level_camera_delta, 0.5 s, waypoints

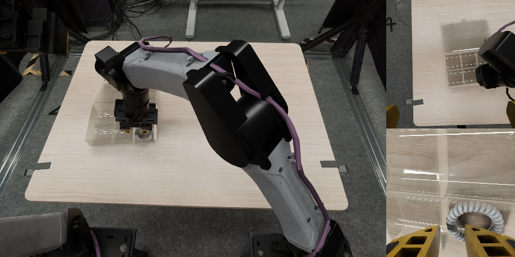R -160 538 321, -21 98 -3, 98 21 7, 22. L -272 251 309, 2 88 47, 100 -1 -3, 94. Camera 574, -1 86 52, 100 1 0

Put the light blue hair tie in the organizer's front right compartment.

R494468501500500499499 L500500500
